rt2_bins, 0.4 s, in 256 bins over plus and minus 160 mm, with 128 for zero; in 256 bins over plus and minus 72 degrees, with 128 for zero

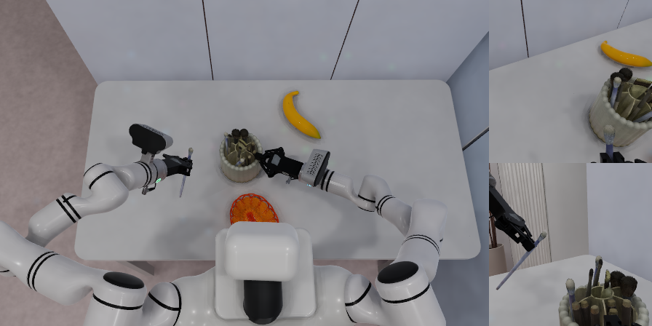R 411 -22 126, 46 85 -26, 88 -48 -1, 0. L 379 171 182, 43 -39 -81, -51 -85 14, 7. Camera -35 30 1269, 35 -1 -94, -3 -100 0

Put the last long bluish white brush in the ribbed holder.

0 128 128 128 128 128 128 255 141 57 178 113 85 110 255
